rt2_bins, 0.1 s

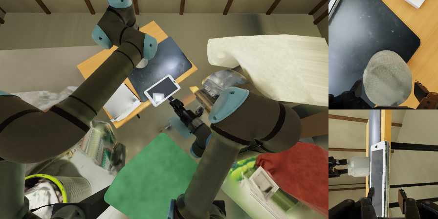R 566 -156 12, 77 59 -26, -20 -16 -97, 42. L 825 25 102, 13 -4 -99, 32 95 0, 87. Camera 279 -105 759, 31 -1 -95, -1 -100 1

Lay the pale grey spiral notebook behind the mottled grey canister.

0 128 128 128 128 128 128 133 116 130 130 127 129 137 0
